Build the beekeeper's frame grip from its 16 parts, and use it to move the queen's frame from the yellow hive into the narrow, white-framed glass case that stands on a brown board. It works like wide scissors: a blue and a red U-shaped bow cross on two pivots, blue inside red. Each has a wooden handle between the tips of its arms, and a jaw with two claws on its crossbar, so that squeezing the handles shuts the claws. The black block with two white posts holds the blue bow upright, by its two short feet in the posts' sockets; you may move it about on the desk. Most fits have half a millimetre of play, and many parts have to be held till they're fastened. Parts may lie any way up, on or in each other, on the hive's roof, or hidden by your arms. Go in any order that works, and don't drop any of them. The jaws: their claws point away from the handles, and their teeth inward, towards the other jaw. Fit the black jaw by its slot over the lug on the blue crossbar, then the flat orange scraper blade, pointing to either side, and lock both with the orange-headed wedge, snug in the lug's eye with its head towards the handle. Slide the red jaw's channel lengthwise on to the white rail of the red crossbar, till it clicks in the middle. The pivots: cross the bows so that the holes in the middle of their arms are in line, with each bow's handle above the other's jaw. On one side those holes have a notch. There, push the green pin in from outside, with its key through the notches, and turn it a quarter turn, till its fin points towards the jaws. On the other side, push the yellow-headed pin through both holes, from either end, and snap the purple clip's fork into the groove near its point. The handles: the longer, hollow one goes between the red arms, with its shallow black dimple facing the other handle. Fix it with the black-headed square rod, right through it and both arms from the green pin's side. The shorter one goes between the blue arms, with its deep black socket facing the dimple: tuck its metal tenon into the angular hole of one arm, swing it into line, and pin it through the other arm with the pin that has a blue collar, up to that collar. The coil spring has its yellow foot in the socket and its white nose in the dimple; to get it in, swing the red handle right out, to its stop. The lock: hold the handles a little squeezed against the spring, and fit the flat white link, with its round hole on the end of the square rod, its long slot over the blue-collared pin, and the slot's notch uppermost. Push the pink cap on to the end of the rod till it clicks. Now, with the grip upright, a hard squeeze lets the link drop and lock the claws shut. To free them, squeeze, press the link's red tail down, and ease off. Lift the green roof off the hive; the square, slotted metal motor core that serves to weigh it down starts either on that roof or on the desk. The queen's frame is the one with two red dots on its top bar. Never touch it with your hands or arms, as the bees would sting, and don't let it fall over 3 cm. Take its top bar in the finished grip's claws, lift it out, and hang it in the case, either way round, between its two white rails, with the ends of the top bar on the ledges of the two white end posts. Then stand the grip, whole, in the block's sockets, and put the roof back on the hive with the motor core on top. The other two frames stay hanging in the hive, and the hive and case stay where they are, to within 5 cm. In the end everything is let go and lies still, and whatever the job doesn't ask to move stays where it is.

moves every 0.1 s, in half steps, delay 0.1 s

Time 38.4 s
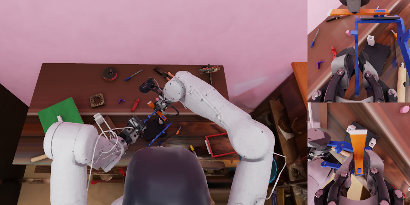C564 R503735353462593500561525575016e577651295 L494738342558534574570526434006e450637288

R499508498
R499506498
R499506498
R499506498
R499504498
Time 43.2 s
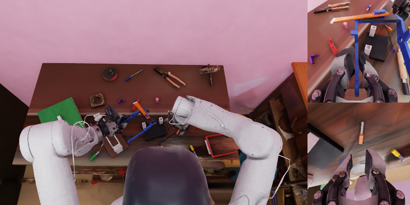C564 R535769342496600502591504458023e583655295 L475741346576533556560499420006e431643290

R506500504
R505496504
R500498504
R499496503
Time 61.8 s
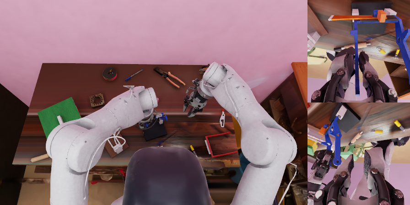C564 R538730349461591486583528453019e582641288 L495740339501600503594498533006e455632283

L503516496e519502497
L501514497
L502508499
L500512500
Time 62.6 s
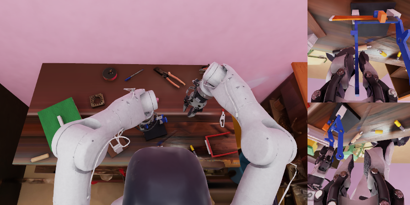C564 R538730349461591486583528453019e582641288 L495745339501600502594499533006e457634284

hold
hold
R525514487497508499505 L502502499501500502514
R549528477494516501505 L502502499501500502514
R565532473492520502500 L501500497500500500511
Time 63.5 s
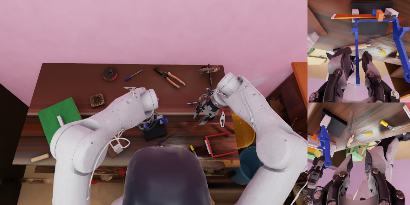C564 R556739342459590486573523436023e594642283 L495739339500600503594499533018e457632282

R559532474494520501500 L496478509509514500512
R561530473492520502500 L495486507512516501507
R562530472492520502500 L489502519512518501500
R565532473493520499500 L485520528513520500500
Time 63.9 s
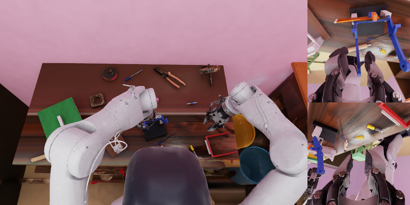C564 R569746336456589487563520425023e604645279 L494736344501599513598496520029e455630281

R562532472493520499500 L479534533512518501500
R561532473494520501500 L479536533512518501500
R562532472492520502500 L479538538512518501500
R562532472491520500500 L477536539512518501500
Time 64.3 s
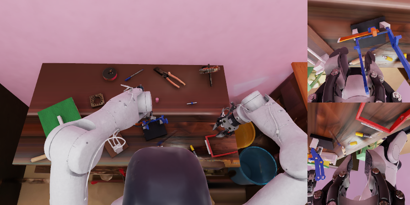C564 R580752332455588489553517417023e610647276 L491742351503598521600495508029e454632283

R563532474493520499500 L475538540512518501500e476526524
R563534474493520499500 L476536541513518500500e474528524
R563534474493520499500 L482538539513518498500
R563534474493520499500 L479538538511518499500
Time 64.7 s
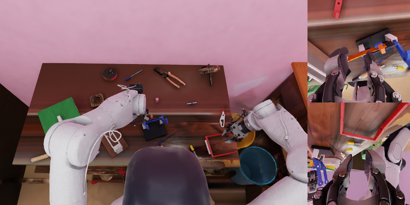C564 R592758327453588490542512410023e616651273 L487749359507595530600495493029e451637287

R564536472491520500500 L475538540512518501500
R564534472492520502500 L475536542513518500500
R563536470491520500500 L475538540513518500500
R561534471493520499500 L476536537512516501500
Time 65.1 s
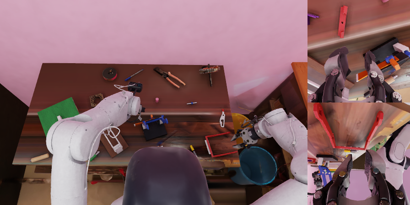C564 R606766321452587492528507404023e621656270 L482756369512591540597497477029e449643292

R553530475493516499500 L481532532510514502500
R540522482496512500500 L484524526507510501500e480528515
R520512490497506499500 L484522522507510501500e480526513
R506504495 L489520522506510499500
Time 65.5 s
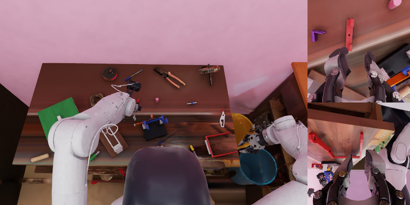C564 R613769318452587493521504402023e623658269 L480760374515589544595499469029e447648294

L490518516504508500500
Re490496512 L488514515504506500500
Re489494513 L491512514503506501500
L490512512503504501500
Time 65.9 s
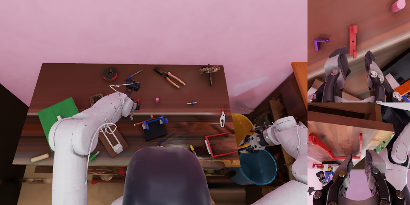C564 R613769318452587493521504402023e622658269 L478763378518587546593500464029e446651296

L494510510503504501500
L493510508503504501500
L494510510503504501500
L496508505
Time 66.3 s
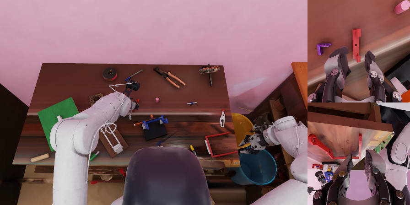C564 R613769318452587493521504402023e622658270 L478765380519586547592501461029e445653296

L496504502
hold
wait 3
R489520497 L505520509
R479536495 L506534517
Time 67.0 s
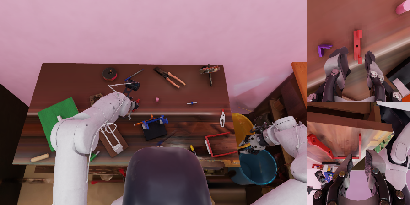C564 R612772317452588493521504402023e622658270 L478767382519586548592501461029e446657297

R476538492 L510540515500502500500
R481530494502502499500 L509532513
R485524497 L508526512
R487518497 L507522510
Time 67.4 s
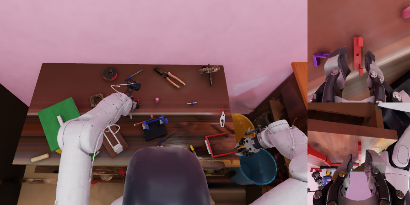C564 R609777316453588494520504402023e622660271 L479773384519586548592501460029e447663299

R490516498 L504518507
R492516497 L503514505
R490514498 L505512504
R494508501 L504508503
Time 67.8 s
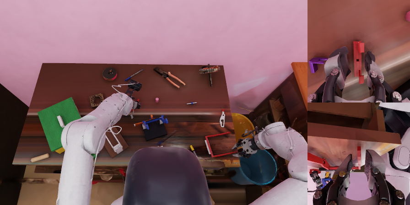C564 R607780316452588494520504402023e622662272 L479776386519586548592501460029e448667300

R496508500 L504510503
R496510500 L505512504
R496508500500500500477 L504510503500502500471
R496504502500500500477 L502504499500502500471e492506502
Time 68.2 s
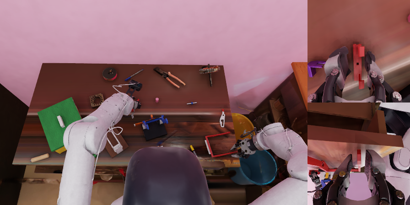C564 R606782315452588494520504402009e622662272 L480777387520586548591502459017e448669300

R499500503500500500488 L500500500500500500482
R501500502502500499495 L502500499499498498485
R501500502502500499495 L503502496500500500485
R501500502500500500495 L500500500500500500485
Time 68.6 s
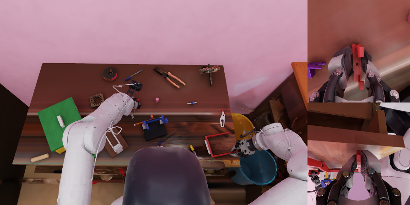C564 R605782316452588494521504402006e622662272 L480777387520586548591501460016e448669300

hold
hold
hold
hold
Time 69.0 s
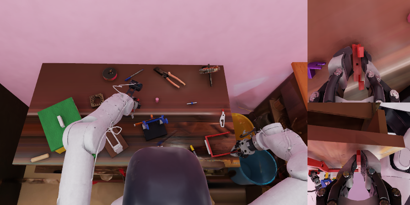C564 R605782316452588494520504402006e622661272 L480777387520586548591501460016e447667300

R501474502 L499476498
R498448501 L501450497
R462432508498500514495 L497426490508512498490
R425430512496500527495 L491420478517524498490
R418444511497500529495 L488438472517522498490
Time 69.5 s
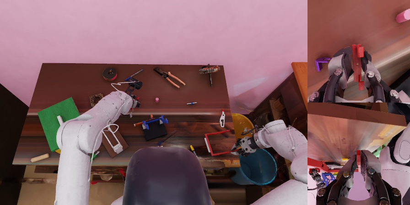C564 R596769316442581491520503402006e622658270 L479764384526582551587504450016e443658297

R427452511498500526495 L494456476515520499490e464454482
R434458507496500522495 L500466478513520498490e468468485
R456472507497500515495 L502476486507512496490
R454474506497500517495 L505478488508512498490
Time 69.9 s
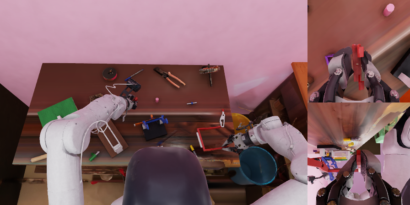C564 R585762317432573490519504402006e621657271 L479758380533578554581507442016e439651295

R443468507495502521495 L507476487513516500490
R431460506494500523495e484494517 L511474486515520499490
R454474503497500515495e482490518 L505482488508512498490
R456476502498500514495 L506484490508512498490
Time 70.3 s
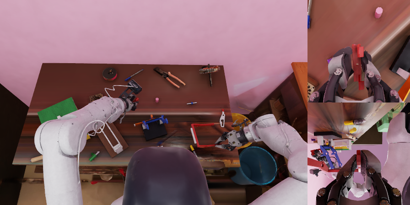C564 R573755319423563488518504402006e619657273 L481754378539573556574511434016e438647293

R447470502497500520495 L511480490513518498490
R433460505495500525495 L513480486513520500490
R454474503497500515495 L506486490509512500490
R456474502497500515495 L509486491508512498490e484496495
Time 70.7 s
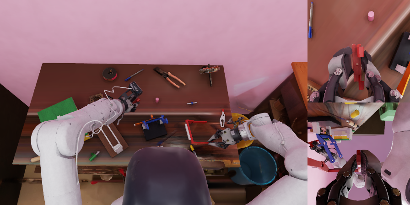C564 R563749319416552487517503401006e618657275 L483751376546568557566516426016e436646292

R444466504495500521495 L512482489513516498490e482496496
R431460506495498525495 L517480489514518497490
R454474503497498515495 L513486491508512498490
R454474503497500515495 L509488491508512498490
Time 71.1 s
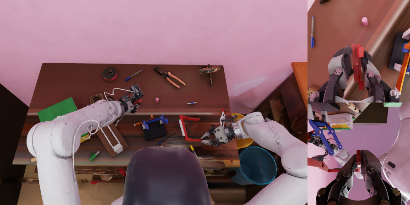C564 R551742320409539486516502401006e616659277 L486748374554563556557522421016e434645292

R444466504495502521495 L514482488513518498490
R432460503495500525495 L514482488513518500490
R455474500497498515495 L508486494509512500490
R481490498499498507495 L514482488513518498490
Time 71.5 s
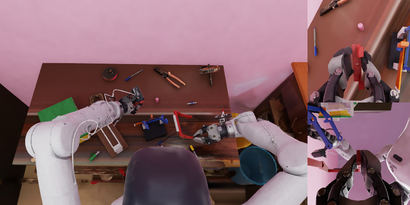C564 R542736321405528485516502401006e616660279 L488745372560559555548528417016e434644291

R496496500e507506496 L521476485519526497490
L522472482521530498490e483502497
L522472482521530498490e481504498
L525470483521530494490
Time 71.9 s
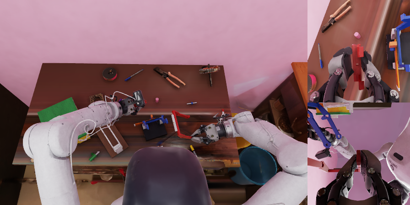C564 R541736321405526485516502401006e616661279 L494739367573549547528541413016e432645291

L527472482522530495490
L523472484523530497490
L523472484521530498490
L523474484521530498490
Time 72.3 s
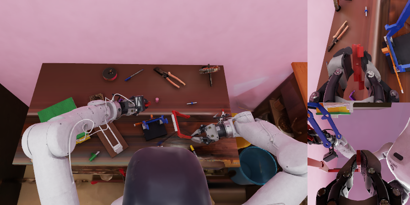C564 R541736321405526485516502401006e616661279 L498734364583541538513553416016e432645291

L525474483521530498490
L525474483521530498490
L525474483523532497490e496512505
L525474483523532497490e495514507
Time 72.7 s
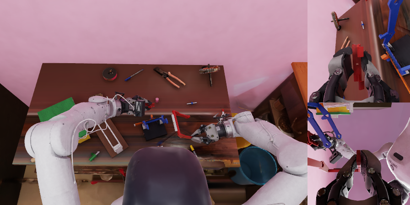C564 R541736321405526485516502401006e616661279 L503729359590535524494565425016e433647292

L526470485522530495490
L528470484522530495490
L528472481521532496490
L527472482521532498490
